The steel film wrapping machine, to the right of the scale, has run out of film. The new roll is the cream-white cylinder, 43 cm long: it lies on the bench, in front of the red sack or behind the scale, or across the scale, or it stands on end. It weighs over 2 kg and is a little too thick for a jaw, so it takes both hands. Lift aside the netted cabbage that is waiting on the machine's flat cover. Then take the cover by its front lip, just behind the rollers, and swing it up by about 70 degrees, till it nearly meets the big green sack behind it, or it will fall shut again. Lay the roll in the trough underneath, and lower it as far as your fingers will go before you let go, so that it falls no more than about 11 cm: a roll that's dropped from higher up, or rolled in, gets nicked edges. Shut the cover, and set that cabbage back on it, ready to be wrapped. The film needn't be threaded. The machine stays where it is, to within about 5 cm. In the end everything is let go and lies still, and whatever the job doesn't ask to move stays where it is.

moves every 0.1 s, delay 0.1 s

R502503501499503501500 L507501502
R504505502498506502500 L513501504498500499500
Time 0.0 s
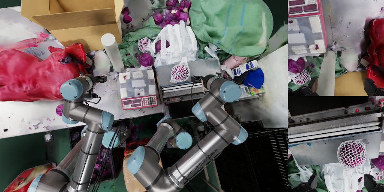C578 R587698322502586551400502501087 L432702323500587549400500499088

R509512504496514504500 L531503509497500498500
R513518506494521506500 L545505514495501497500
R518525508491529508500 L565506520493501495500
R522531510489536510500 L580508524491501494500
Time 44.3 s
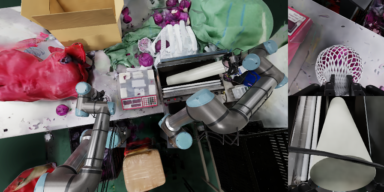C578 R646745356468595504483490598087 L417770302500600500417499444026

R522542510497499508490
R517535508497499507490
R512527506498499505490
R508521504498499504490
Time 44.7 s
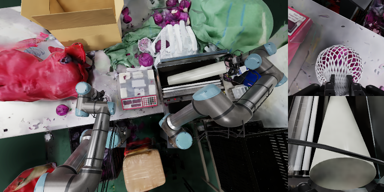C578 R652754359462593501482491598087 L417770302500600500417499444026

R505514502499500503490
R502510501
R500506500
R499504500
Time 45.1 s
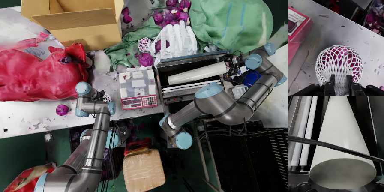C578 R654758360461592500482492598087 L417770302500600500417499444026

R499503500
R499503500
R499503500
R498503500
R498503500
R498502500
R498502500
R498502500
R498502500
R498502500
R498501500
R498501500
R497502500
R496502500
R494503499
R492504499
R489505499
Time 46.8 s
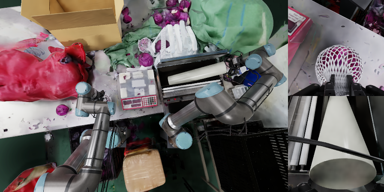C578 R654759359460592501483492598087 L417770302500600500417499444026

R486505499
R483506499
R481507499
R479509499
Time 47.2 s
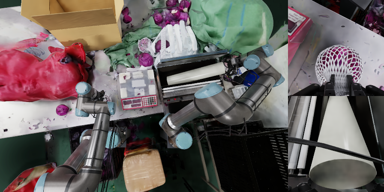C578 R652760359460592501483492598087 L417770302500600500417499444026

R500500500
hold
R502498500
R503498500
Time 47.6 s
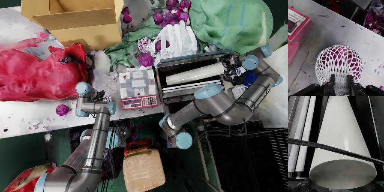C578 R650761359460592501483492598087 L417770302500600500417499444026

R503499500
R503499500
R502500499
hold
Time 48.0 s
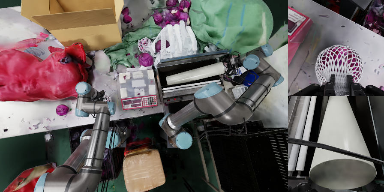C578 R651760359459591500483492598087 L417770302500600500417499444026

hold
hold
hold
hold
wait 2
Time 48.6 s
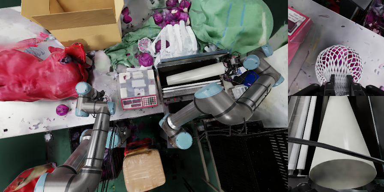C578 R652760359460592500483492598087 L417770302500600500417499444026

R498499500
R498499500
R497500500
R497500500
R495500500
R493501500
R491502500500500502490
R489502500
R488502500500499503490
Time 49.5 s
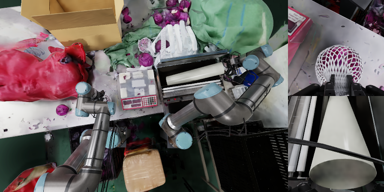C578 R650760359460591500483492598087 L417770302500600500417499444026

R487502500500499503490
R487502500499499503490
R486502499499499503490
R486503499499499503490
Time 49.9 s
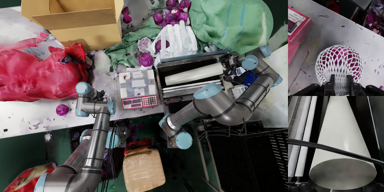C578 R648760359458591500482492598087 L417770302500600500417499444026

R486503499499499503490
R486504500499499503490
R486505500500499504490
R487506500500499504490
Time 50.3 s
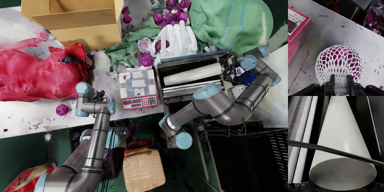C578 R645761358456590499482492598088 L417770302500600500417499444026

R487507500500499504490
R500500500500500500490
hold
hold
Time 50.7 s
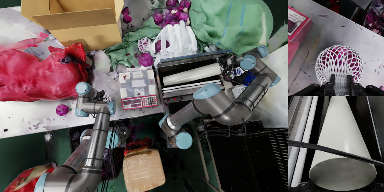C578 R643761358455589499482492598088 L417770302500600500417499444026

R502499500
R502499500
R502499500
R502499500
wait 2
R502501501
R503503502
R504506502
R506510503
R505513503
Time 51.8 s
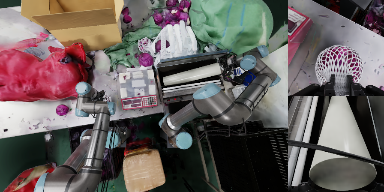C578 R644761358455589499482492598088 L417770302500600500417499444026

R504514503
R501512502
R497510502
R494508500500500502490
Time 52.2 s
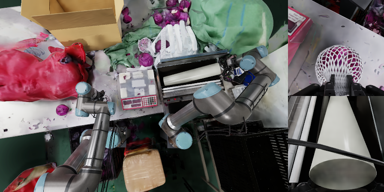C578 R645764359456590499482492598087 L417770302500600500417499444026

R490506500
R487505499499499504490
R485504499499499504490
R484503499499499504490
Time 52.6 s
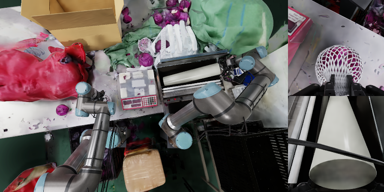C578 R645764359455589499482492598087 L417770302500600500417499444026

R484503499499499504490
R484503499499499504490
R484503499499499504490
R484503499499499504490
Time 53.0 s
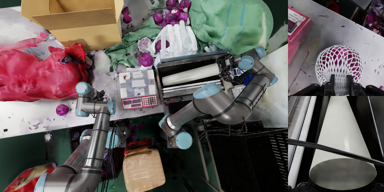C578 R642765359453588498481492598088 L417770302500600500417499444026

R484503499499499504490
R485504499
R487505500
R491508500500500500490
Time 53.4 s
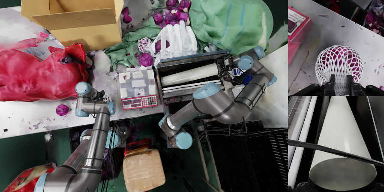C578 R639765359451587498481492598088 L417770302500600500417499444026

R494510501501500499490
R497512502501500497490
R499512502
R499512502500500497490
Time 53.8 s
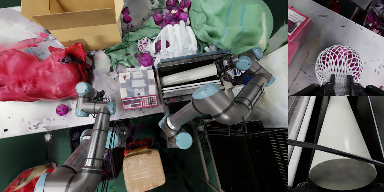C578 R639766359453588498481492598088 L417770302500600500417499444026

R500512502
R499511502500500498490
R499510501500500498490
R499510501
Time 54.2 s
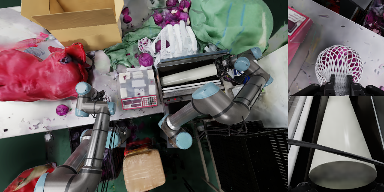C578 R640768360455589499480492598088 L417770302500600500417499444026

R498509501500500499490
R498509501
R498508501500500499490
R498508501
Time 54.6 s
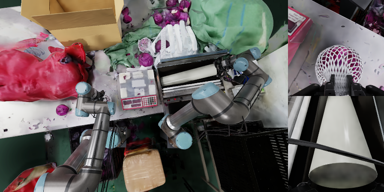C578 R640770360457590499480491598088 L417770302500600500417499444026

R498508500
R498507500500500499490
R498507500
R498507500
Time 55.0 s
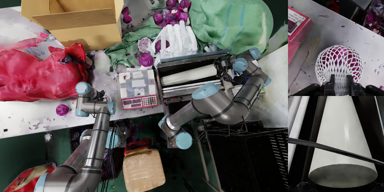C578 R641771360458591500480491598088 L417770302500600500417499444026

R497507500500500499490
R497506500
R497506500
R497506500
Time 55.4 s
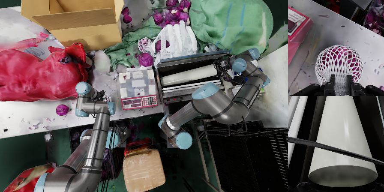C578 R642772361460592500480491598088 L417770302500600500417499444026

R497506500
R497506500500500500490
R497506500
R497505500
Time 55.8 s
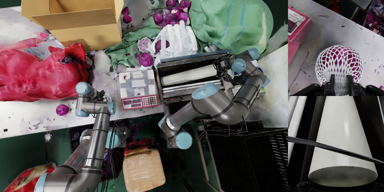C578 R642772361460592500480491598088 L417770302500600500417499444026

R496505500
R496505500
R496505500
R496505500
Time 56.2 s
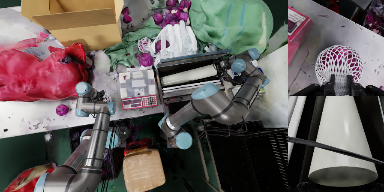C578 R642773361461592500480491598088 L417770302500600500417499444026

R496505500
R496505500
R496505500
R496505500
R496505500
R496505500
R496505500
R495505500
R494505500
R493505500
R492505500
R492505499
R491504499
R492503499
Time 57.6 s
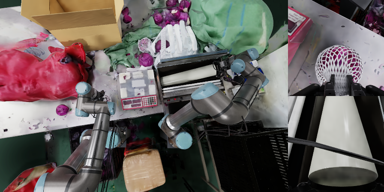C578 R641773361461592501480491598088 L417770302500600500417499444026

R492503499
R492502500499500502490
R491502500
R491502500
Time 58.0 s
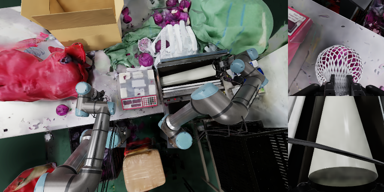C578 R641773361461592500480491598088 L417770302500600500417499444026

R492502500
R492502500
R492502500
R493502499
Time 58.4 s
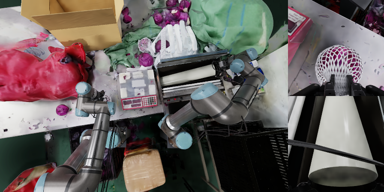C578 R640773361460592500480492598087 L417770302500600500417499444026

R493503499
R494503499
R494503500
R495502500
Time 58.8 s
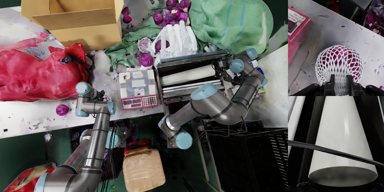C578 R639773361460592500480492598087 L417770302500600500417499444026

R495502500
R495502500
R495502500
R495502500
R495502500
R495502500
R495502500
R495502500
R496502499
R497502500
R498503500500500500490
R501503501501500497490
R504504501501500494490
R507505502502500490514
R509505502503501486500
R510505502503501483500
R510505502504502481500
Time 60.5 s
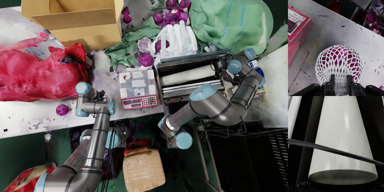C578 R640774361467595501480492598087 L417770302500600500417499444026

R509505502504502480500
R507505502504502480500
R506504502503502483500
R506503501503501485500
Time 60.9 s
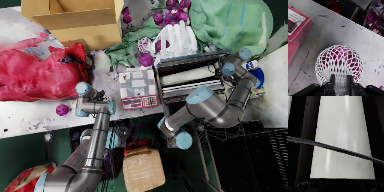C578 R643775362484599505480492598088 L417770302500600500417499444026

R506503501502501490500
R506503501501500494500
R506503501501500497500
R506503501
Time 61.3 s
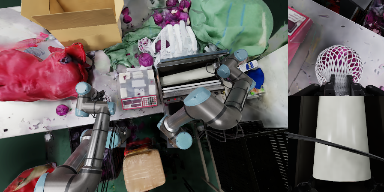C578 R646775362494600507480492598087 L417770302500600500417499444026

R505503501
R505504500
R504504500
R502505499
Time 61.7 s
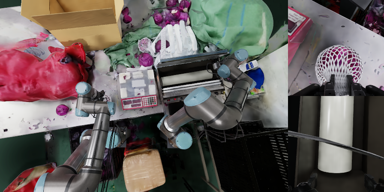C578 R647775363495600508480491598087 L417770302500600500417499444026

R500505499
R500505499
R500504499
R500504499
R500504499
R500505499
R500505499
R500505499
R500505499
R500504499
R500504499
R500501498499500500460
R499498498499500500460
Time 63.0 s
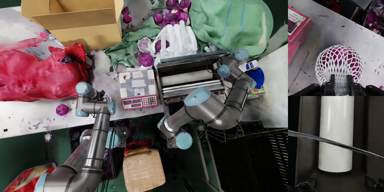C578 R647775363495600508480491598087 L417770302500600500417499444026

R498489495499500500460
R496481493
R492469491500500501460
R489461487500500501467
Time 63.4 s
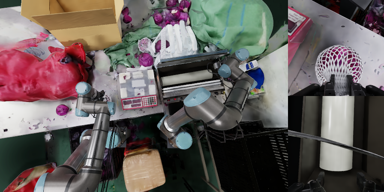C578 R647772362496600508480492598056 L417770302500600500417499444026

R483453484500500501483
R478447481500500501484
R470441480498500500486
R463436479496501500494
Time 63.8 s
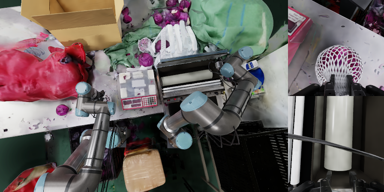C578 R644761358495600508480491598034 L417770302500600500417499444026

R455431482493501499500
R449427485489502498500
R443423488486502497500
R439420491483503496500
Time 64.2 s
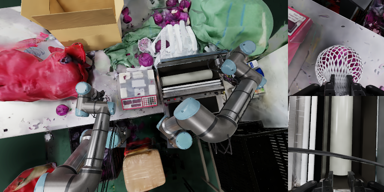C578 R635744354497600503481497598031 L417770302500600500417499444026

R439421497480503495500
R439423501478503495500
R443432512473502494500
R447440521468502494500
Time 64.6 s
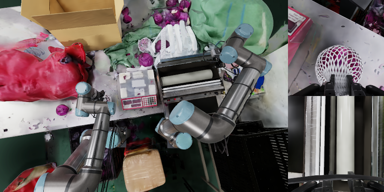C578 R620724353500599488483512598031 L417770302500600500417499444026

R455455533466501494500
R461468542465500494500
R469486548470500495500
R475500551475500496500
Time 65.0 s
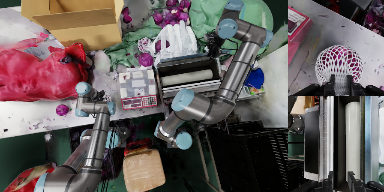C578 R610711361505592462486538591031 L417770302500600500417499444026

R481514545483500497500
R486524539489500498500
R490529527493500499500
R494530518496500500500
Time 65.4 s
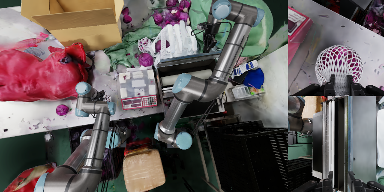C578 R605712372508585448487553584031 L417770302500600500417499444026

R496526510
R498522504
R498517502
R499510500
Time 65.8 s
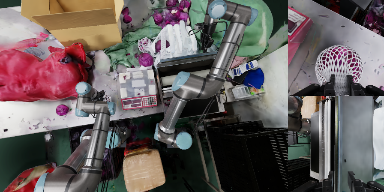C578 R604718375508584446488554583031 L417770302500600500417499444026

R498506500
R499504500
R499503500
R499503500
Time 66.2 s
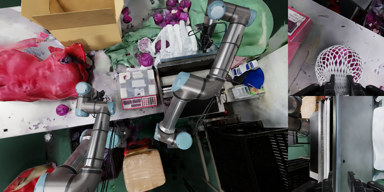C578 R604719375508584446488555583031 L417770302500600500417499444026

R499503500
R499502500
hold
hold
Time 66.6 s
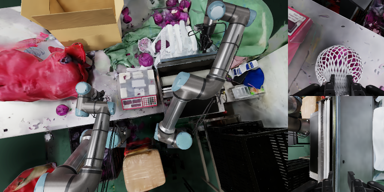C578 R604719375508584446487555583031 L417770302500600500417499444026

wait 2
R500501499
R500502499
R500504497
R500504496
R500506493
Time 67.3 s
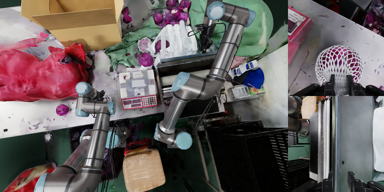C578 R604720375508583445487555582031 L417770302500600500417499444026

R500508492
R501508492501499500500
R501508492
R502506493
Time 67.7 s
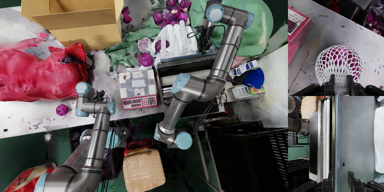C578 R603722373508583445487555582031 L417770302500600500417499444026

R502505494
R501502496501500499469
R501501497501500499469
R501500498501500499469
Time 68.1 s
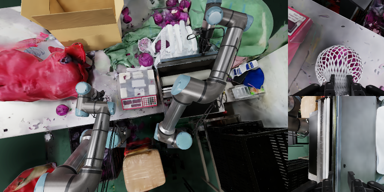C578 R603724372508584446487555583031 L417770302500600500417499444026

hold
R501499500500500500476
R500498500500500500491
R500498499500500500490
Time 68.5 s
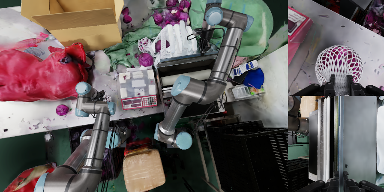C578 R603724371508584446487555583009 L417770302500600500417499444026

R500498499500500500490
R500498499
R500498499
R500498499
R500498499
R500498499
R500498500
R500498500
R500498500
hold
R501498497 L500495500
R501498495502500500491 L500490500
R502500489504500501491 L500477500
R503502483506500501491 L500465501
R504505475508500501491 L503452502
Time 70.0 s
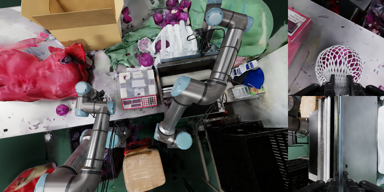C578 R604724370508584447487554583009 L417768302500600499417499444026

R505508469510500501491 L507441503
R506512464512500502491 L518436506
R507516460513500502491 L529434509
R507520458513500502491 L544435514
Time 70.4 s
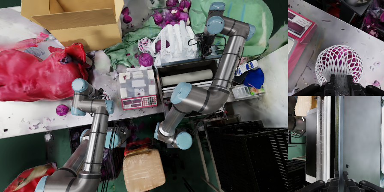C578 R605725363507588454486547587009 L419755302500600499417499444026

R508523458514499502491 L556437518
R507526459514499502491 L565438522
R507529460514499502491 L571439524
R507532463514500502491 L575442525
